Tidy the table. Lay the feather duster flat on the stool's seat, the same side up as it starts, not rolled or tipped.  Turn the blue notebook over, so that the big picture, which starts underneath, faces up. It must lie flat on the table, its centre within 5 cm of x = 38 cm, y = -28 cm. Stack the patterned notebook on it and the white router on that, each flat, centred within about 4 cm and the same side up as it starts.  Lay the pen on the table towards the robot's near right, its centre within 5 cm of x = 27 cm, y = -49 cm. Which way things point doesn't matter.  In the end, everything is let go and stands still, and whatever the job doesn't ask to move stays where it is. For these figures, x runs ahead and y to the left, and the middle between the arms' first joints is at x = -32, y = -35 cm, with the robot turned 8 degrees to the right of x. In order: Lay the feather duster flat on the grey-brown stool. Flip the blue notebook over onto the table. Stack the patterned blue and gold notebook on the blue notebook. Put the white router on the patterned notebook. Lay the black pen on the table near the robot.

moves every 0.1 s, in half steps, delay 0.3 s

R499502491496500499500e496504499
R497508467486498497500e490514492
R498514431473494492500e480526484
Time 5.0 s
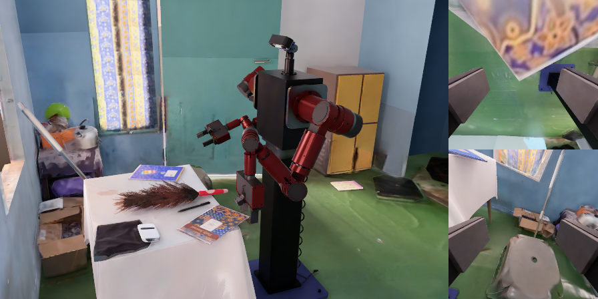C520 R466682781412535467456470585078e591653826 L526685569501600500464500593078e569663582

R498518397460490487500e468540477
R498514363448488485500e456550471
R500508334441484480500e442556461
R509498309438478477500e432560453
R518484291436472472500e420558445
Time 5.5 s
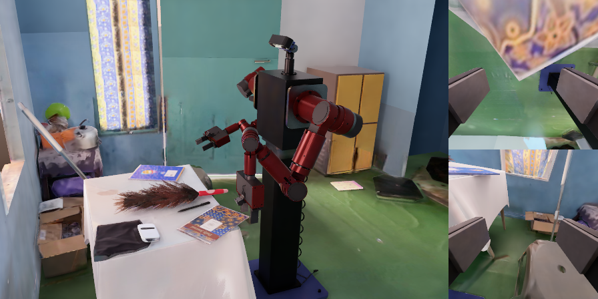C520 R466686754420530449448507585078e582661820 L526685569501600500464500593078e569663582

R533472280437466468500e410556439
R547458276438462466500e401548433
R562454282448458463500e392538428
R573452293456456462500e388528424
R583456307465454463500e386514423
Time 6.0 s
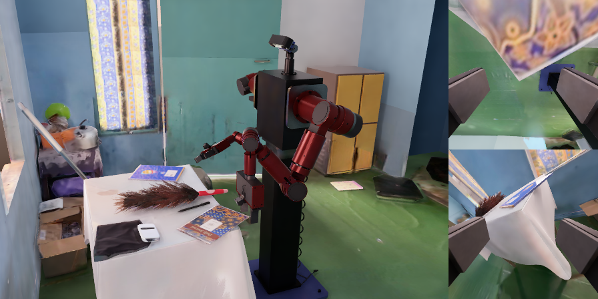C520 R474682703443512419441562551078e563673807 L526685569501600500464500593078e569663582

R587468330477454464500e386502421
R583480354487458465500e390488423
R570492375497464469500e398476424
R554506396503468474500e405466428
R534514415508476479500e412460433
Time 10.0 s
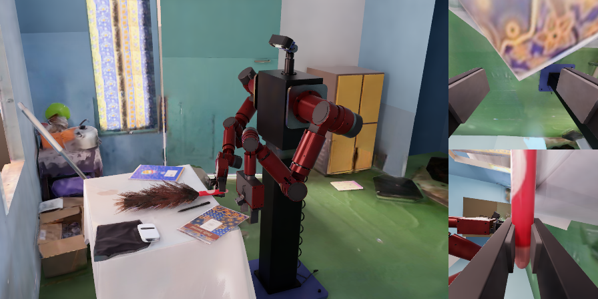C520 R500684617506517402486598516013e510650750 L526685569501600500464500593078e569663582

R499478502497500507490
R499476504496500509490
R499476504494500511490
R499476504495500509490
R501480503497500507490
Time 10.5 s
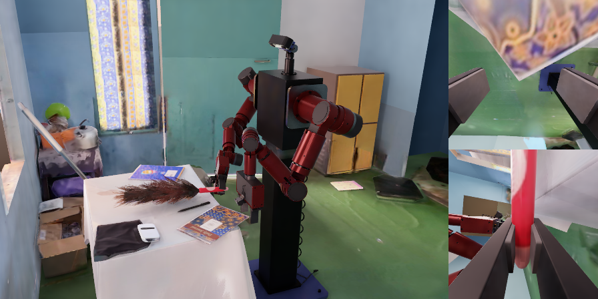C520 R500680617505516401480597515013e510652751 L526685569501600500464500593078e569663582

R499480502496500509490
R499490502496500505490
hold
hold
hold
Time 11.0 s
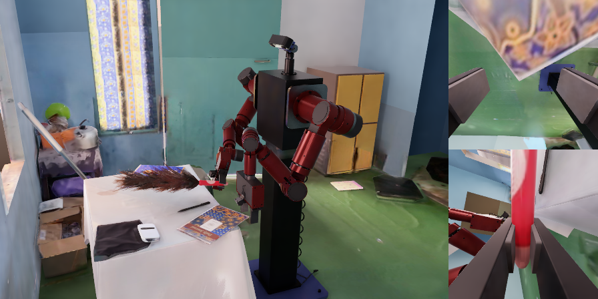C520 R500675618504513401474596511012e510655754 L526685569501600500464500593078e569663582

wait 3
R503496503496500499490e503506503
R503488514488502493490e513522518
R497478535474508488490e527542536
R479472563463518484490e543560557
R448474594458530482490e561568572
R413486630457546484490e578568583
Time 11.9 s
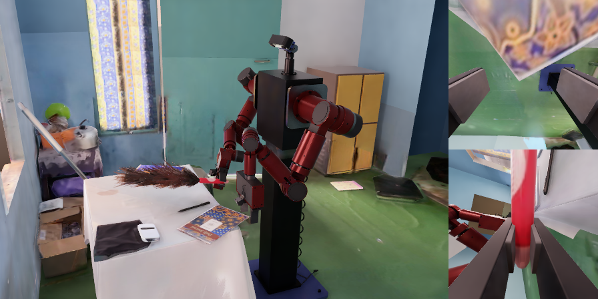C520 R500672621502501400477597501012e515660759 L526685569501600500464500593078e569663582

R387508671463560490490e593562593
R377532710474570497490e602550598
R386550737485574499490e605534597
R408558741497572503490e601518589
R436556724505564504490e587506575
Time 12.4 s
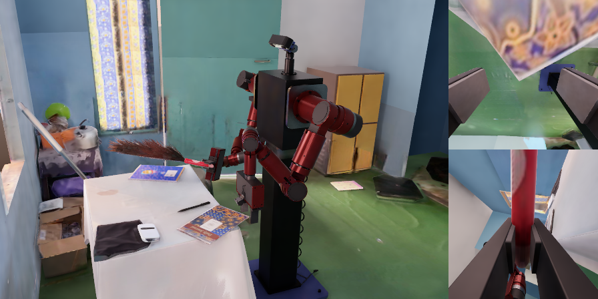C520 R475668661457466416477594474012e533674779 L526685569501600500464500593078e569663582

R463544678509550504490e568498558
R483528607507530503490e541496534
R496512539502510501490e515498512
R500502506
hold
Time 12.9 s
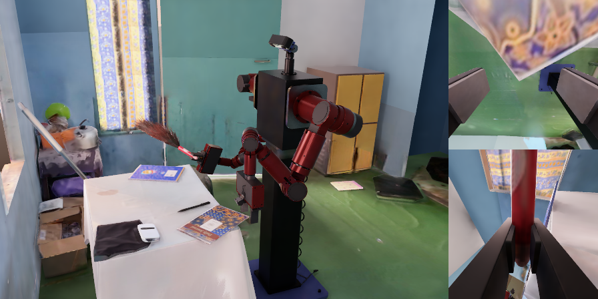C520 R460679711423465448463593492012e552677796 L526685569501600500464500593078e569663582

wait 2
R483534528505510493490e504500501
R451622597514532475490e513498500
R442712677523556455490e522498498
R475754726527566444490e527496497
R525732719527560446490e527496497
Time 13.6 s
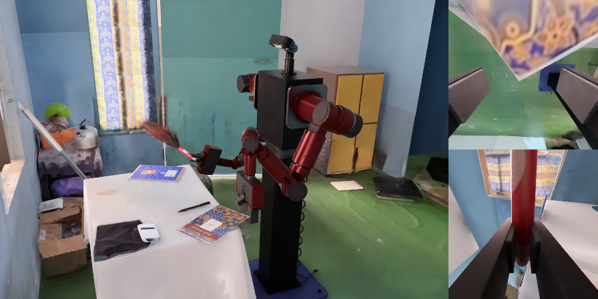C520 R454691721414474456471596500012e555677797 L526685569501600500464500593078e569663582

R540652650518540462490e520496499
R521558557506516485490e507498498
R505510508
R500500500
hold
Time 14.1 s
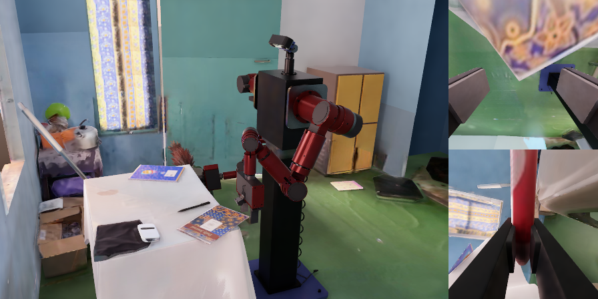C520 R456737764401514495513597522012e560677797 L526685569501600500464500593078e569663582

hold
R500508500
R500516500499500497490
R499520497497500497490
R499522497494500498490
R499522497
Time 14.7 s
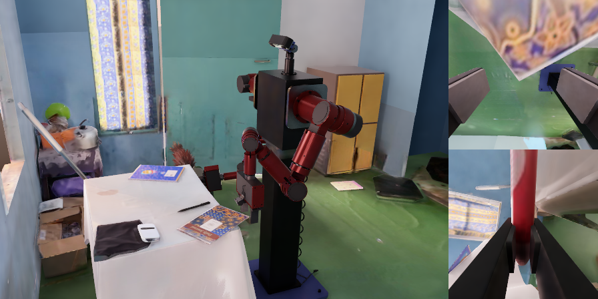C520 R456740764401515495514597521012e558677796 L526685569501600500464500593078e569663582

R498520499496500499490
R499516497
R499514497
R498508499500500500540
R498502499500500500540
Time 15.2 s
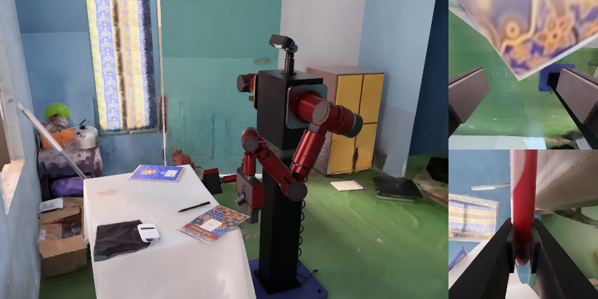C520 R456745764401516495515597518011e554678794 L526685569501600500464500593078e569663582

R500500500500500500531
R500500500500500500511
hold
hold
hold
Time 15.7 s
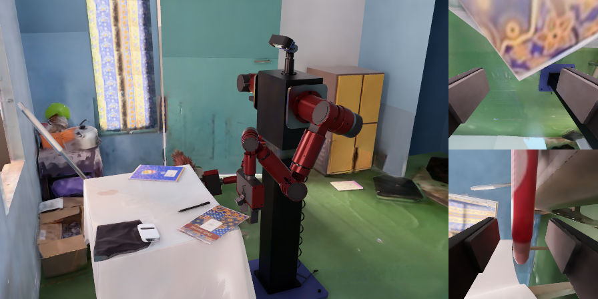C520 R456746764401516495515597518054e553678793 L526685569501600500464500593078e569663582

hold
R501500492
R504498482
R506496479500500500509
R507498477498500499509
R507498475498500499507
R507496475
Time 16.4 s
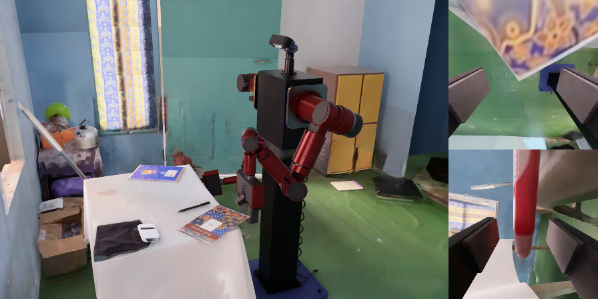C520 R457746761401516495515597519061e553678791 L526685569501600500464500593078e569663582

R507496477500500500506
R506498479500500500505
R504498484
R503498486
R506498485
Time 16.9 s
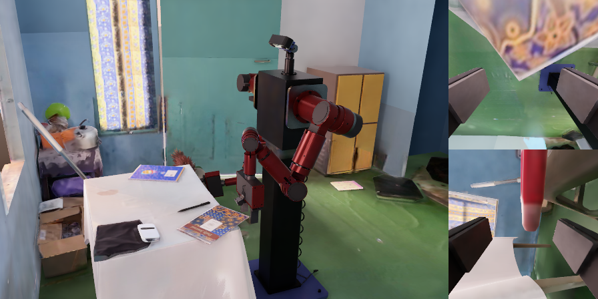C520 R458745756401516495515597518072e553677788 L526685569501600500464500593078e569663582

R504498484
R504492484500500500506
R504486482500500500506
R506484483
R506482485
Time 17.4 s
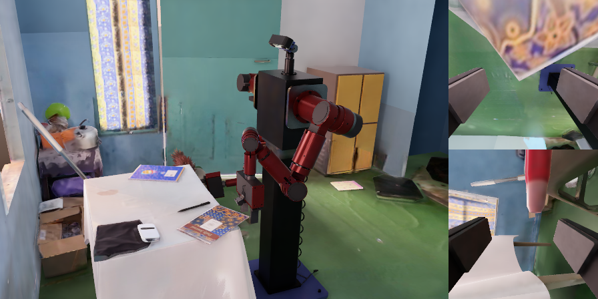C520 R459744752401516495515597518076e554677785 L526685569501600500464500593078e569663582

R506482489
R505484491
R504492495
hold
hold
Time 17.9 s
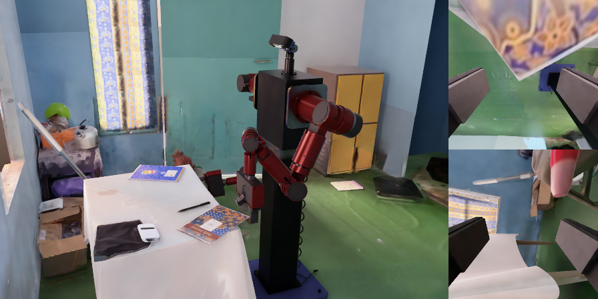C520 R460739748401516495515597518078e557676785 L526685569501600500464500593078e569663582

hold
R491494495499498502500e495502502
R471478481495490507500e488504508
R445452464489482513500e479508516
R425428449485474516500e470510523
R416406434484466520500e461510530
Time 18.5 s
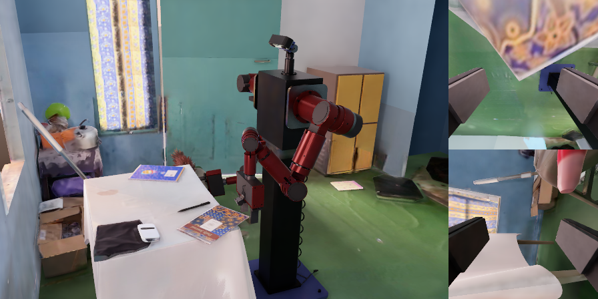C520 R458737746401514491513598517078e556676787 L526685569501600500464500593078e569663582

R419388425486460520500e453510536
R428376418490454522500e447508540
R444370417494452521500e442506542
R464372420502452518500e440502546
R483380425509454516500e440498546
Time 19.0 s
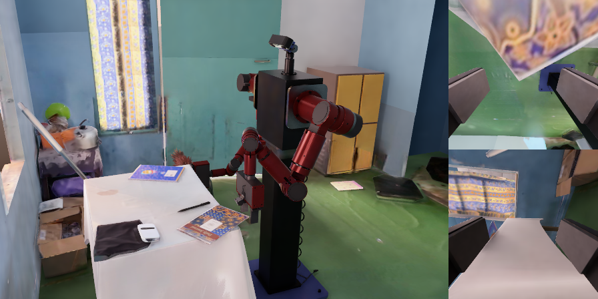C520 R439711726410495457493600504078e546678794 L526685569501600500464500593078e569663582

R498394437513458516500e441494544
R509408448517462513500e443492543
R515426461520468510500e446488542
R516442474521476508500e454488538
R515454484521482508500e460488532
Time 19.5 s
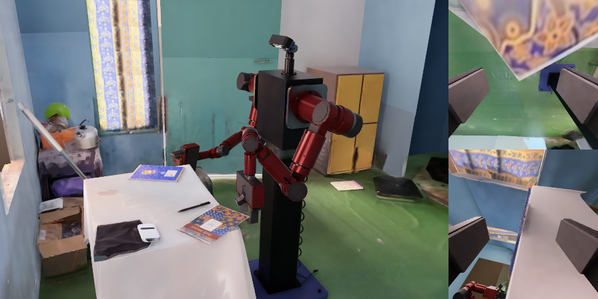C520 R436682706437491423479597506078e532678805 L526685569501600500464500593078e569663582

R514464492517486506500e469488527
R509476499513492505500e477490521
R504488500507496503500e487494512
R502496501e494498504
R500498500
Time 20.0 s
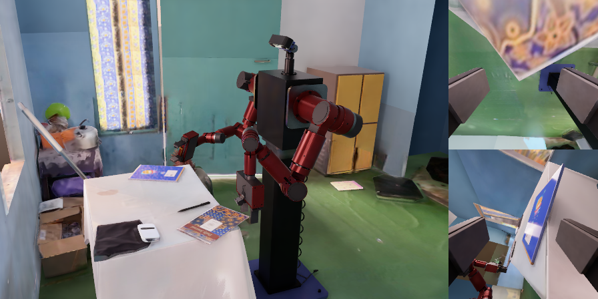C520 R440671702450502413472594518078e522675813 L526685569501600500464500593078e569663582

hold
hold
hold
R502496490501498498500e493500495
R510488461500490489500e471494485
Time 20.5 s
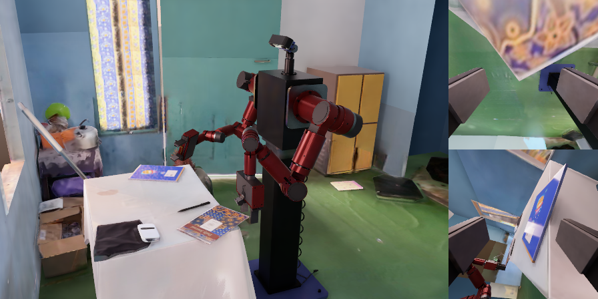C520 R440671702451502413471594519078e519674813 L526685569501600500464500593078e569663582

R523474427501482479500e441484474
R536464404506476472500e416472462
R547466398514474469500e402458455
R554474407523476468500e394444452
R554484424530480471500e396430453
R545496448534488477500e404422455
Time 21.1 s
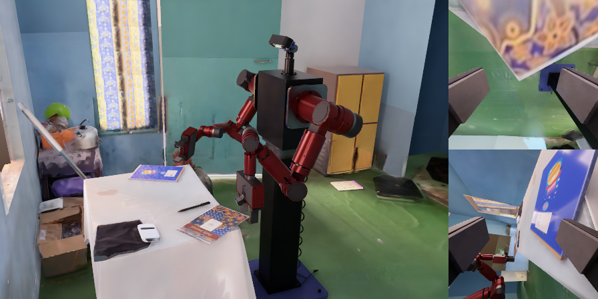C520 R448666683468518407490597522078e505668806 L526685569501600500464500593078e569663582

R529506474537496482500e419420461
R515510495537500488500e435426467
R505506504528504493500e453440476
R500502504516504497500e473462486
R499500502506502500500e489484494
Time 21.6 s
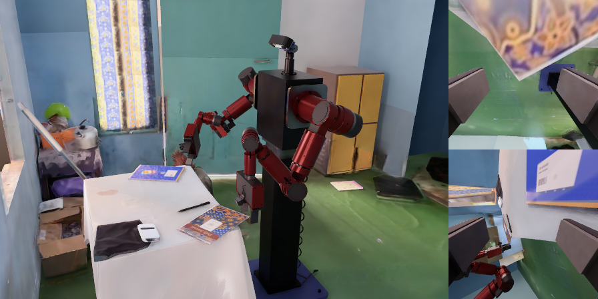C520 R459668672484553417510585552078e483652796 L526685569501600500464500593078e569663582

hold
hold
hold
hold
R497508501
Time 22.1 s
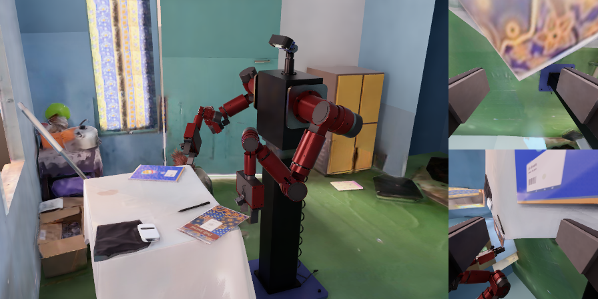C520 R459668673483559421512581557078e479646794 L526685569501600500464500593078e569663582

R496518500
R496524500
R497524501e518524496
R497522501e518526496
R500520500
R490514505
R480508508
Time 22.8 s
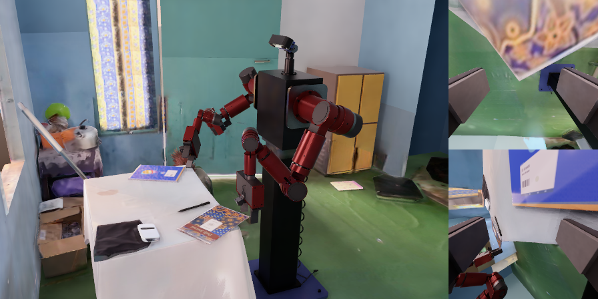C520 R458674673483559421512581557078e480648794 L526685569501600500464500593078e569663582

R476502508
R475500510
R475500510e504504501
R475500510e504506500
R478500507
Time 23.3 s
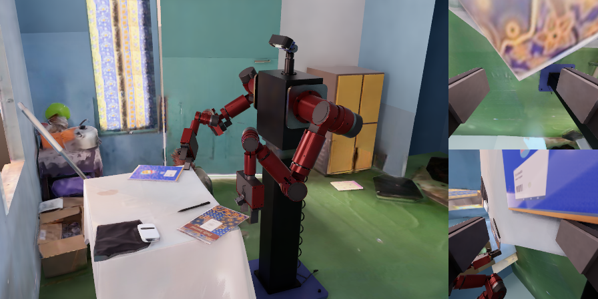C520 R454676674484559421512581557078e481649795 L526685569501600500464500593078e569663582

R476500508
R473500509
R474500512
R475500510e503504499
R475500510e504506495
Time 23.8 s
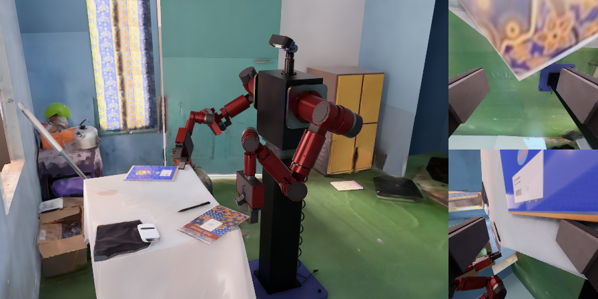C520 R447676676484559421512581557078e480648795 L526685569501600500464500593078e569663582

R478500507
R478500509
R485500507
R487496506
R485494505e505506493
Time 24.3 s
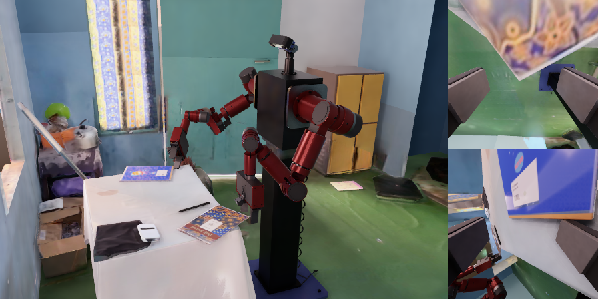C520 R441676679483559421512581557078e480648795 L526685569501600500464500593078e569663582

R488494504e508510490
R503488499
R509480499
R510476497
R507474498
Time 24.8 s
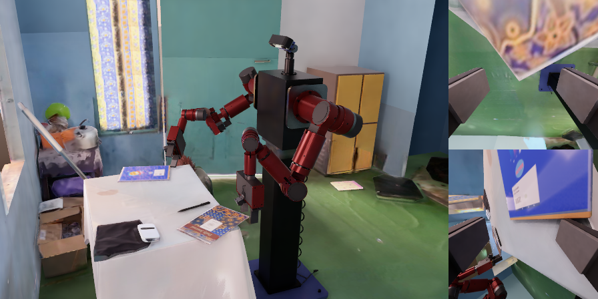C520 R439673680483559421512581558078e480648795 L526685569501600500464500593078e569663582

R507476498
R507478498e506506489
R504488500e508510490
R503498497
hold
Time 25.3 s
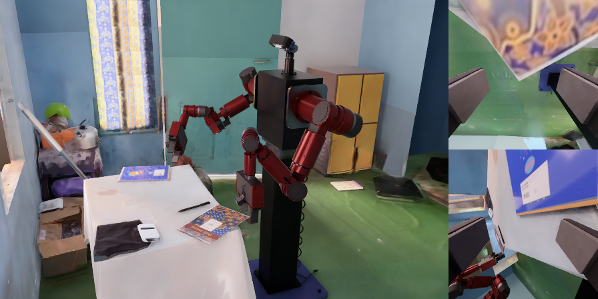C520 R440668680483559421512581558078e479647794 L526685569501600500464500593078e569663582

hold
hold
R496500500e500500500
R478498500496506500500e501502503
R457494501491516501500e502504505
R438496507488522504500e506508507
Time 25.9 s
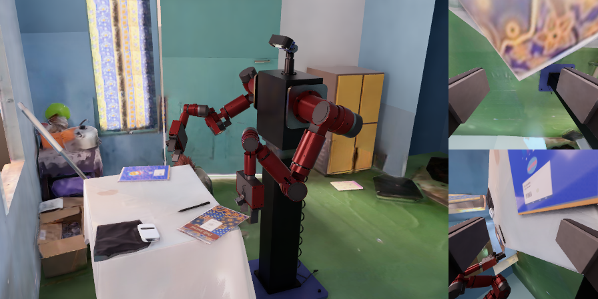C520 R440668680483559421512581557078e480648794 L526685569501600500464500593078e569663582

R424494510485524507500e508510507
R415492517483526506500e508512507
R410490524480528508500e509512510
R410488528477526511500e510514512
R415488532477522515500e512516513
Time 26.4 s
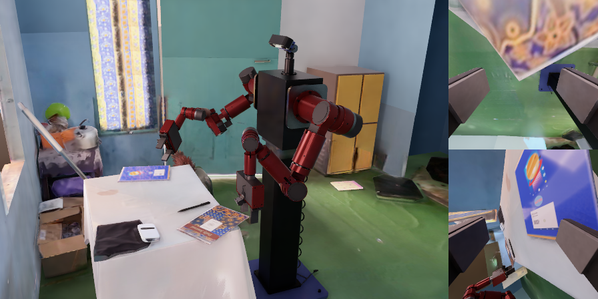C520 R423665681465546419518589543078e481650795 L526685569501600500464500593078e569663582

R427488537477520515500e512516513
R442490536477514515500e514516514
R460496532481506516500e514516514
R477504528484500515500e514516514
R495512524486494514500e514516514
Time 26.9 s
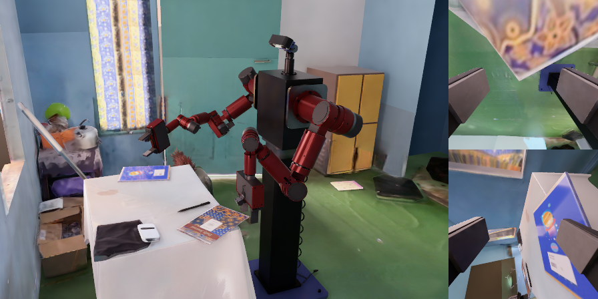C520 R402659689444521420511598517078e485654798 L526685569501600500464500593078e569663582

R512522519489488511500e515514516
R527534514493484506500e514514514
R539546510499480504500e515514512
R548552509500478500500e513512511
R552556509503478497500e513510511
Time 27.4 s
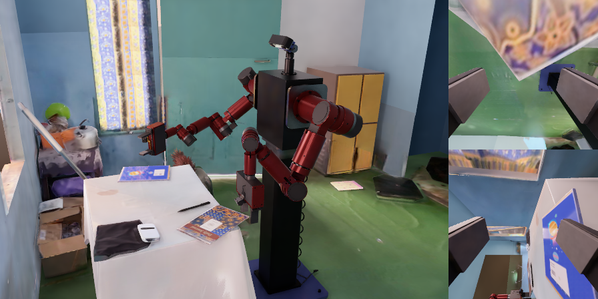C520 R404663694452503412498600505078e489658802 L526685569501600500464500593078e569663582

R552556509504478495500e512508509
R548552509505480493500e509508505
R540546508505484493500e507506505
R529536507504488495500e505504504
R517522506503494497500e503502503
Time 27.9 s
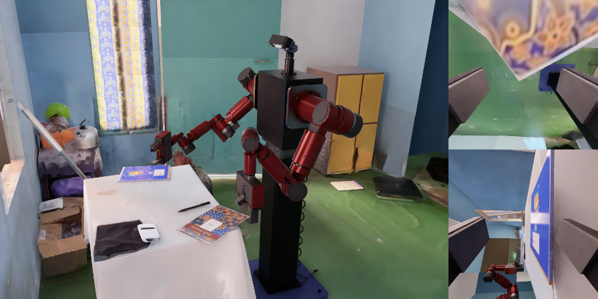C520 R416676696469506405500600506078e491660804 L526685569501600500464500593078e569663582

R505508504e501502503
hold
hold
hold
hold
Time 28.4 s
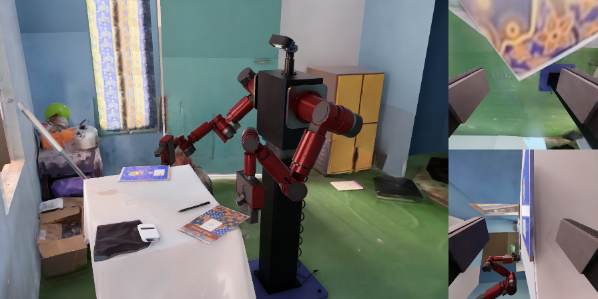C520 R420681697475508404502600508076e493662803 L526685569501600500464500593078e569663582

R501504492496500500494
R503508486493500502494
R503512480493500502489
R504514478491500501491
R503510475491500501484
R501508475493500502487
R499504485497500501495
R497502484500500500485
